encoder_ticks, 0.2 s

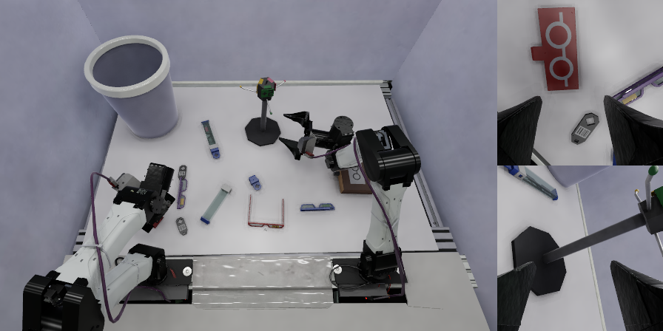R joints 10 126 55 73 -67 -58, 449 -83 110, 23 97 -1, 50 -11 86, 85. L joints -13 55 29 -50 -30 -66, 168 328 61, 32 44 -84, 84 -54 3, 68. Camera -112 42 851, 49 0 -87, -1 -100 0
2157,3482,2671,2884,1287,1394,85,1904,2674,2378,1482,1704,1296,68

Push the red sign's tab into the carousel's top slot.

2157,3482,2671,2884,1287,1394,86,1906,2666,2376,1461,1680,1285,66
